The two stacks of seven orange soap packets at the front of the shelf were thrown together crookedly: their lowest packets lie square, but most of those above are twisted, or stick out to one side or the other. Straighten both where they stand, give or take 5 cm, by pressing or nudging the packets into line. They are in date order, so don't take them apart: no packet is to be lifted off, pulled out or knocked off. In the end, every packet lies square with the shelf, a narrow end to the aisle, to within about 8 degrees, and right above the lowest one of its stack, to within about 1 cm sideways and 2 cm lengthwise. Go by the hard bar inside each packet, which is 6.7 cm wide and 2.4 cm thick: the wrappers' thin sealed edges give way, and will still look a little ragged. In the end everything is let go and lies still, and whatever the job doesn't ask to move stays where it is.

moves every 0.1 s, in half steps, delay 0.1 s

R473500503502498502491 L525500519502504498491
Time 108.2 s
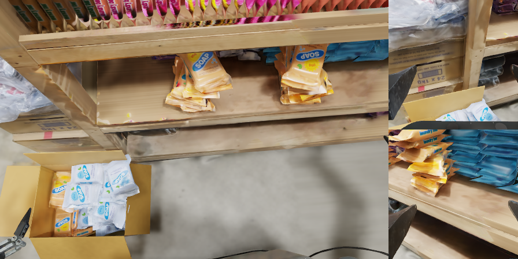C572 R615666308448528580583497555102e636684168 L398669265520528594598499479102e431680126

R444500505501494506491 L548500536503508496491
R451502503499494504493e503466486 L545500529503510496493e487464495
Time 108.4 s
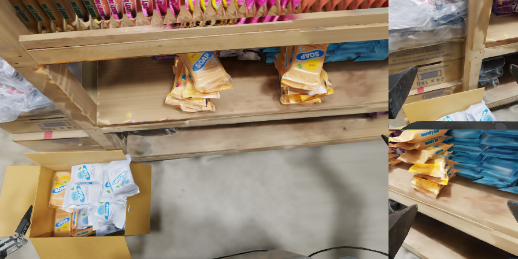C572 R612666308447527580583498556097e636684168 L400669267522527594598499478097e431680126

R452502505501494504485e506452481 L543500531503510496485e485452493
R444508505499494504487 L548508536498508498487
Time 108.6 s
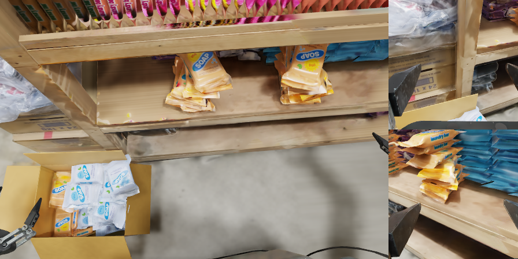C572 R607666309445525579582499558092e636681167 L405668270525525594597498474092e429678127

R428508504499492506490 L567506544501512496490
R453502503e506464491 L544502527501508496500
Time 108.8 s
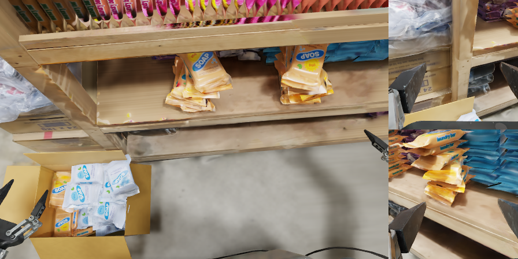C572 R602666310443524578581500559082e637679166 L410668274528525593596497472082e427675127

R453502503501494504487e510454492 L542500526503508496487e481472504
R444508505499494504487 L550500536505508497487e474466507
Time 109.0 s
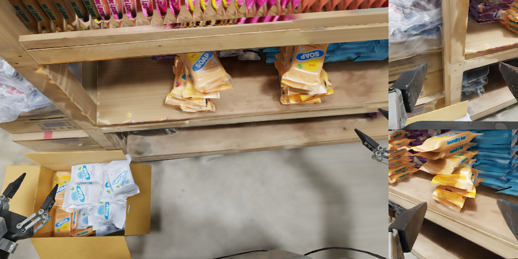C572 R597666310441522577580501561079e638676166 L414668277531523592595496469079e425674128

R426506506499492504491 L567508544501512496491
R453502503e509476504 L544506525500508498500
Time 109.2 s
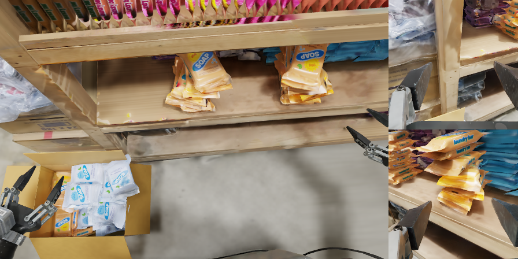C572 R591667311439522576578503562070e639674166 L419668281534522592594495466070e423671129

R453500501501494504488e511472504 L542502525500508498488
R444504505499494506488 L550500536503508496488
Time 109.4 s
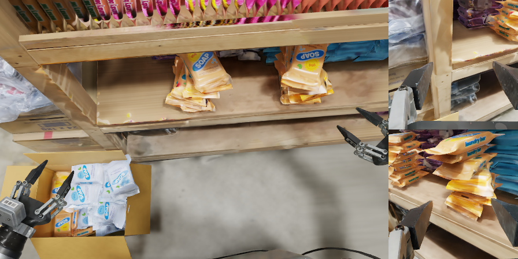C572 R586666311437521575577503563067e640672167 L423669284536521591593495464067e420671131

R424506505499492506491 L567500544503510496491
R451502503502494502500 L542500525503506496500e477486516
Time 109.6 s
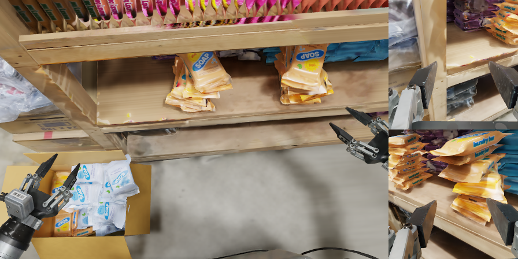C572 R580667312436520574576505565058e641671168 L428669288539520590592494461059e416670133

R451500501501494504489 L544500523503508496488e474486517
R442502507501494506489e521486527 L551504532500508498488
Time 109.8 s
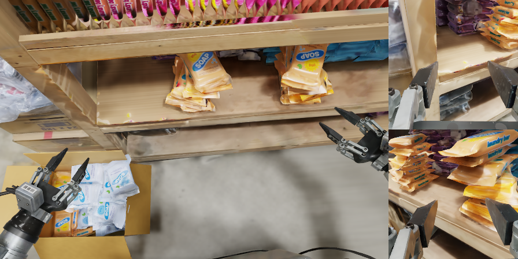C572 R575667312434518573575506566056e643670171 L432668291541518589591493459056e413669135

R424502503501490506492e529486538 L568502540503510496492
R453506501500494502500 L542500523503506496500
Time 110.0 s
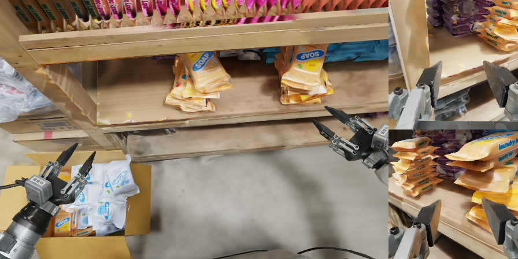C572 R569667313432516571573507568048e645670173 L438668295544518588590493457047e410668138

R453502503500494502489 L545502521500506498490
R440500507501494504490 L553498533502506498490
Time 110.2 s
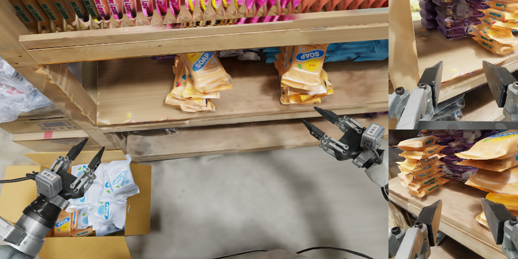C572 R565667314431516570572508569046e647669177 L442669297545517588589492455045e407668141

R422502503501490506493 L570498536503510496492
R451502501499494504500 L543502521501506496500
